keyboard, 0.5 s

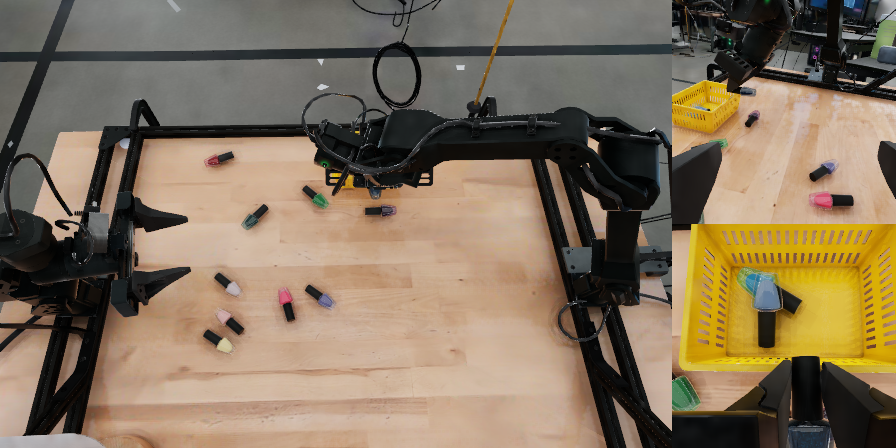R 74 653 408, -1 87 49, 100 1 1, 14. L -225 563 228, 97 12 21, 22 -10 -97, 80. Camera 742, 0 91 42, 100 0 0

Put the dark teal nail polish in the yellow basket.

R> d19 w70 e11 x14
